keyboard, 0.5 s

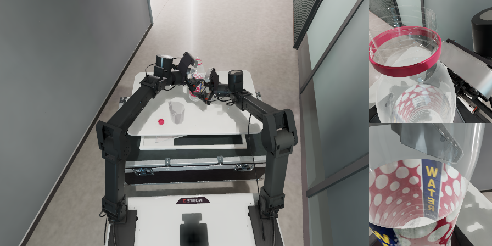R 38 701 656, -93 20 32, 33 4 94, 62. L 38 626 659, 79 37 48, 52 0 -86, 63. Camera 904, -2 83 55, 100 3 0

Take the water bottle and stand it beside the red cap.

R> r4 w1 i1 z25 L> f6 k1 x6
